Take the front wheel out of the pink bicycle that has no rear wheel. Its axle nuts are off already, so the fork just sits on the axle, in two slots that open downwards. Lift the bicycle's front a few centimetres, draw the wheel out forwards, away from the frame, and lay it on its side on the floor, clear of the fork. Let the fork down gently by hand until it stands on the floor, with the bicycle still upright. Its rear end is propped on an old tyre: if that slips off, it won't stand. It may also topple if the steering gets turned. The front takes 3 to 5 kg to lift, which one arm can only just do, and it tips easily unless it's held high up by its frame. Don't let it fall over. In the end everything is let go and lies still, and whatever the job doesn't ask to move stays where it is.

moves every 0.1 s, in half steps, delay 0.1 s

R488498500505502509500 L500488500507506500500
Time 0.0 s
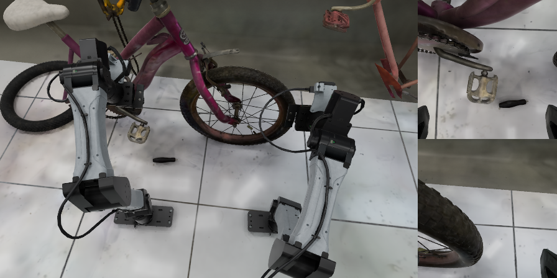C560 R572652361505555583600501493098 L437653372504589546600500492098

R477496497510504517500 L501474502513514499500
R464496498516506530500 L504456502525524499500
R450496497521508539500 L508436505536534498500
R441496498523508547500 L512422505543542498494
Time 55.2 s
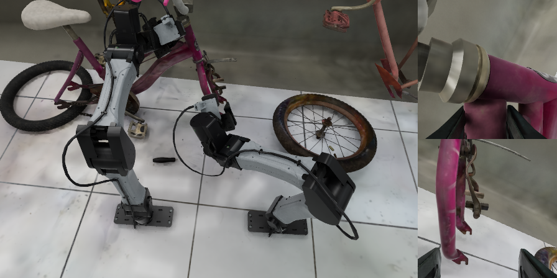C560 R507668377510526596593463500063 L476632423563530572541566437033

R482576520492484507500 L505474492503516485490
R484610528485480502500 L505474492503516485490
R486612527483480498500 L505474492503516485490
R485612530483476498500 L505474492502516483490
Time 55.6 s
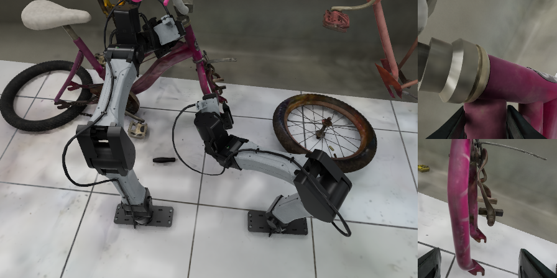C560 R505673381502525597596472505063 L476632423563530572541566437033

R486608536485474502500 L505474492502516483490
R489606532484476500500 L505474492502516483490
R492606537484480496500 L505474492502516483490
R493594539487486494500 L505474492502516483490
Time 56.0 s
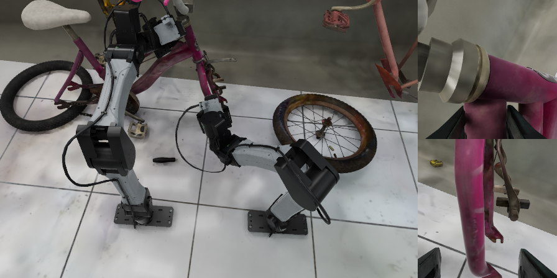C560 R503684388492528596597479515063 L476632423563530572541566437033

R499588538489490490500 L505474492502516483490
R499568526492492491500 L505474492502516483490
R497546527493494492500 L505474492502516483490
R496534528496496493500 L505474492502516483490
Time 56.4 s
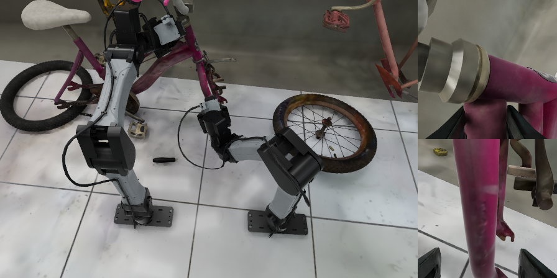C560 R503695394488532594596478519063 L476632423563530572541566437033

R495528531497498495500 L505474492502516483490
R498524520497498495500 L504474491502516483490
R500522519 L505474492502516483490
R500520519 L505474492502518483490
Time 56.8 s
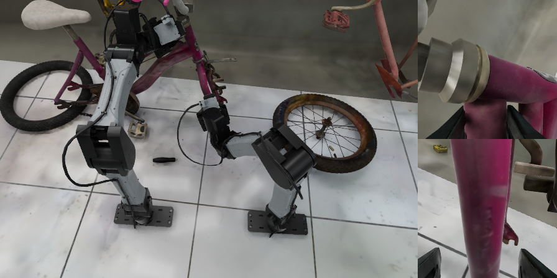C560 R502696398488532594596478520063 L476632423563530572541566437033

R501524521 L505474492502516483490
R502524520 L505474492502516483490
R502524520 L505474492502518483490
R500522519 L505474492502518483490
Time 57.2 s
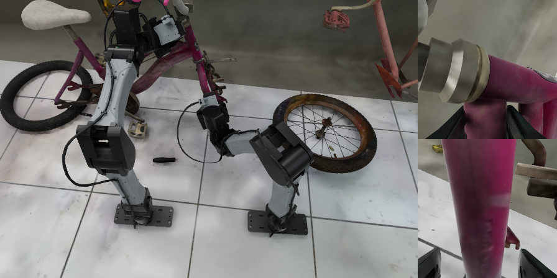C560 R502697401488533594596478520063 L476632424563530572541566437033

R501522513 L505474492502518483490
R501520509 L505474492502518483490
R503520505500498496460 L504474491502518483490
R503520505500498496460 L505474492502518483490
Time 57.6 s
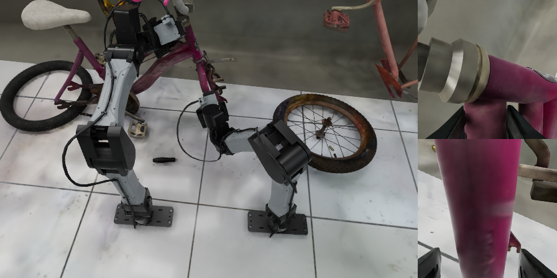C560 R501697402488532594596478520042 L476632424562530572541566437033

R505522504497498495460 L505474492502518483490
R501524502495498496473 L504474491502518483490
R498524501496498498474 L504474491502518483490
R500524500496498498474 L504474491502518483490
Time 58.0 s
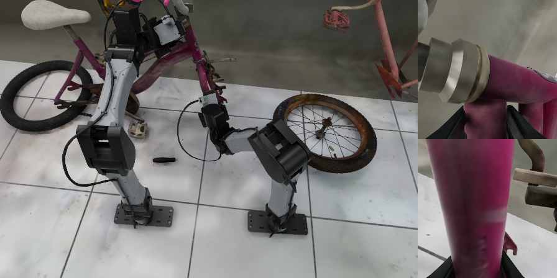C560 R502697403489531595595476519027 L476632424562530572541566437033

R502522499495498499490 L506472490502518483490
R501522497494498497490 L506472490502518483490
R501520497495498499490 L506472490502518483490
R501520497495498499490 L506472490502518483490
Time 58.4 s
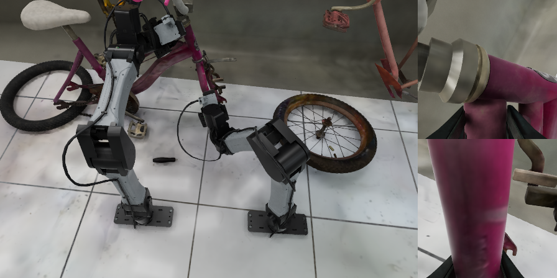C560 R502697403489530595595476519027 L476633424562531573541566437033

R502520496495500499490 L506472490502520483490
R502518496 L505472488502520483490
R502518496 L505470488502520483490
R502516496 L505470488502520483490
R502516496 L505470488502520483490
R502516496 L505470488502520483490
R506524494494500497490 L517478481498524480490
R511534491492502495490 L528488472495528480490
R514542489492504495490 L540496462491532480490
R520550486491504496490 L551504453488536479490
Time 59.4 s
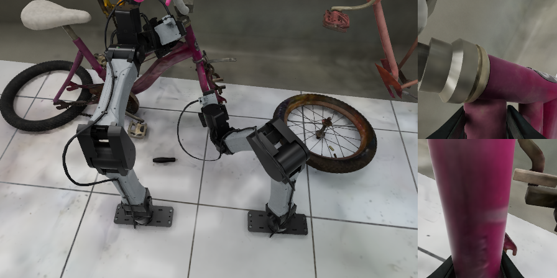C560 R502697403488531594595477520027 L476633424561531573541566437033

R524556481491506496490 L560508444488538479490
R528558477491508496490 L566510435488542479490
R529556474492508495490 L568508430487544478490
R528552472494508494490 L566504424489544477490
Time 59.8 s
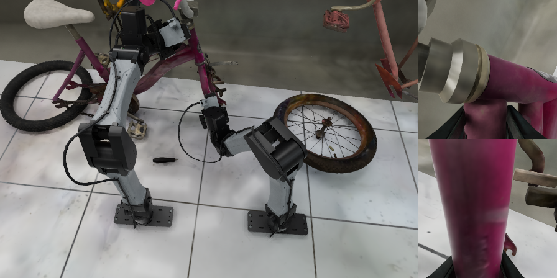C560 R502700403488530595596479519027 L479635424560533572539567437033

R528556465492510495490 L570506417490546478490
R529558459491512496490 L574508412490548478490
R528556453489516497490 L575508411488550479490
R531556449489518497490 L574508410488552479490
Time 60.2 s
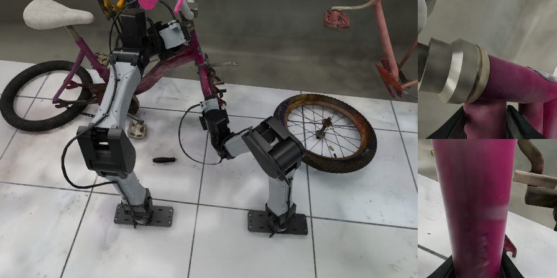C560 R502700402488527596596479518027 L479635422560532573538568438033

R533554446489522497490 L576508409488556479490
R532554440489524497490 L577508406487558478490
R532552437489524497490 L579508405487562478490
R532552437489526497490 L578508403486564476490
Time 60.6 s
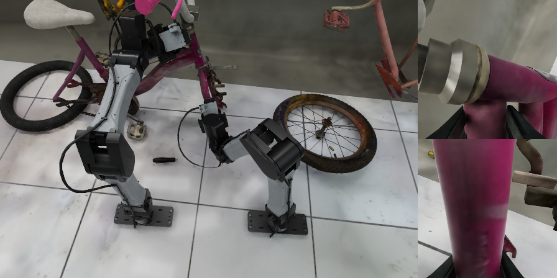C560 R502700398491525596597479514027 L479635419562533572536569437033

R532552437489524497490 L576508404485566474490
R532552437486524496490 L575508402486566473490
R531552438486524496490 L577508401486568473490
R531552438489524497490 L578508400485568471490
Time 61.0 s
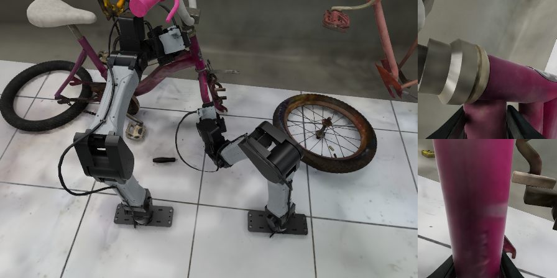C560 R501700394497525597597479508027 L480635416564534569533569435033

R531552442489522497490 L578508403485568471490
R532552444489520497490 L576508404485568471490
R532552448489518497490 L576506409485566471490
R533552453489518497490 L574506410484566470490
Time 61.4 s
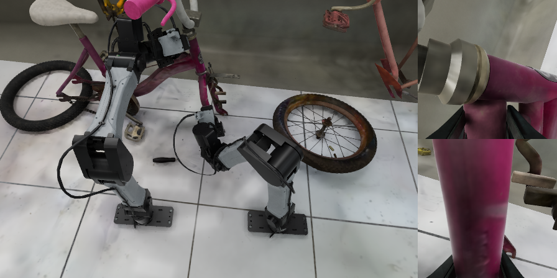C560 R501700390503525597598479503027 L480635413567534566530568434033

R533550457489516497490 L574506417485562471490
R533548462489514497490 L573506422485562471490
R534546466489512497490 L572506430484560472490
R533544469488512500490 L573504434484558472490
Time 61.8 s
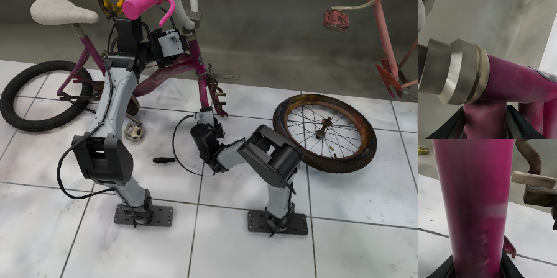C560 R501700389504525597598479502027 L480635413568534565530568433033

R532544472488512500490 L573502438484558472490
R532542472490512499490 L573504438485558471490
R532544472490512499490 L573502438485558471490
R534544471490512499490 L573504438484558472490
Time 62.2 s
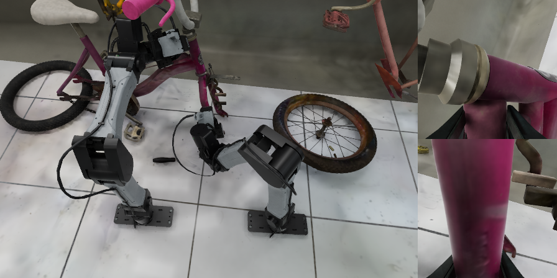C560 R501700389504526596598479502027 L480635413568534565530568433033

R533544469490512499490 L573504438484558472490
R534544471490512499490 L573502438485558471490
R534544471490512499490 L573502438485558471490
R533544469490512499490 L568502439484556472490
R534544471490512499490 L568502439484556472490
R527540470493510500490 L559502442486552473490
R522534471495508499490 L550500443489546474490
R516530468499506498490 L542500438491542477490
R511528463502506499490 L533500434494536478490
R505528458505506497490 L525500425497534479490
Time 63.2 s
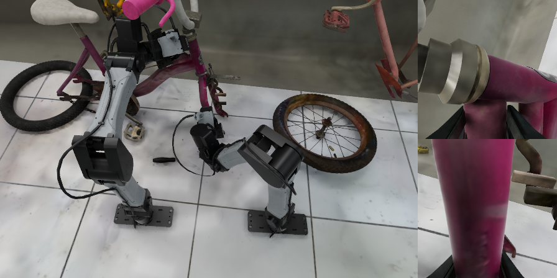C560 R501700389504525597598479501027 L480635413569533564530568433033

R501524451507504496490 L518500417500530481490
R498526441506504494490 L514500410502528483490
R493526437506504494490 L512500410503526485490
R492524435504506495490 L510500411501528486490
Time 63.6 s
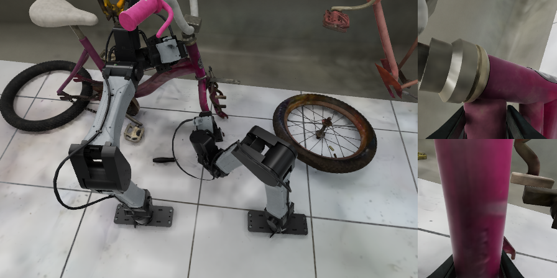C560 R500701385507518598598478497027 L480635406572528564529572436033

R492524435503506494490 L508500412501528486490
R489522434503506494490 L506500415500530484490
R489522434503506494490 L504500416498530485490
R487520435502506492490 L504500421497530483490
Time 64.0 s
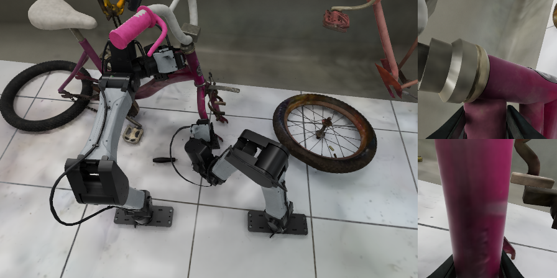C560 R499702380512515598597478491027 L480635399575525562526574438033

R486520436500504493490 L503500426495530484490
R485518439499504494490 L503500431493530483490
R485516444499504494490 L502498436493530483490
R488514452 L504498444491528484490
